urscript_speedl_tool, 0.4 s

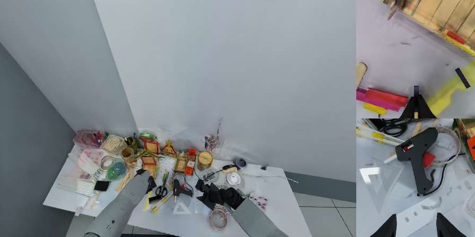R 94 872 257, -56 77 31, 48 0 88, 38. L -203 989 322, -7 100 7, 87 3 49, 4. Base. Camera 1002, -2 74 67, 100 2 0

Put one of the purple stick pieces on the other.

speedl(in_tool([0.000, 0.000, 0.000, 0.00, 0.00, 0.00]), a=5) # right
rq_move(142) # right
speedl(in_tool([0.003, 0.021, -0.027, -0.05, 0.00, 0.04]), a=5) # left
rq_move(250) # left
set_base([0.000, 0.000, 0.000])
